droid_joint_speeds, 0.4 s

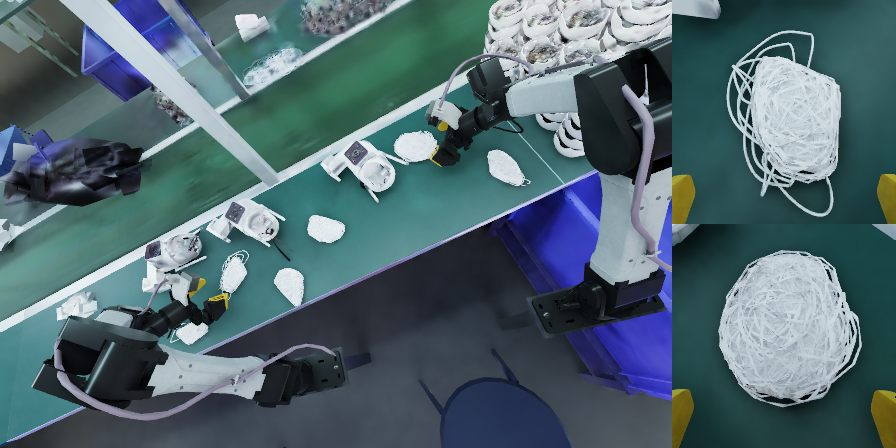R joints 4 122 76 -16 -35 -43, 465 -181 38, 34 61 -72, 84 -54 -5, 93. L joints 59 117 71 -56 45 103, 262 523 46, 54 -48 -70, -64 -77 4, 93. Camera 6 6 719, 43 18 -89, -22 -93 -29

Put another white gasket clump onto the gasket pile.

[0.00, 0.00, 0.00, 0.00, 0.00, 0.00, 0.00, 0.00, 0.00, 0.01, -0.01, 0.00, 0.02, 0.00]
